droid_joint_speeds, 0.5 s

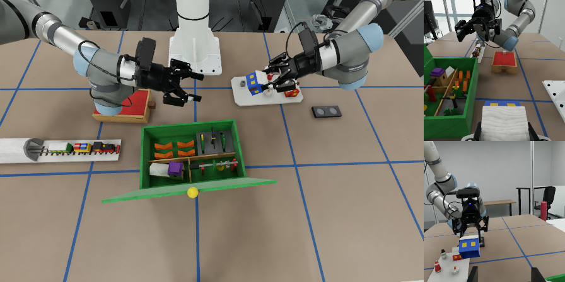R joints 33 -56 80 9 110 22, 430 17 267, 11 97 -22, 99 -13 -7, 73. L joints -40 -96 -97 -184 -128 -11, 354 234 212, 0 -85 -53, -100 -1 1, 57. Camera 804 7 707, -41 7 -91, 6 100 5

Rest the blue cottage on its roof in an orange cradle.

[-0.05, 0.18, -0.28, 0.32, -0.01, -0.01, 0.16, -0.01, -0.14, 0.20, -0.36, 0.05, -0.18, 0.80]
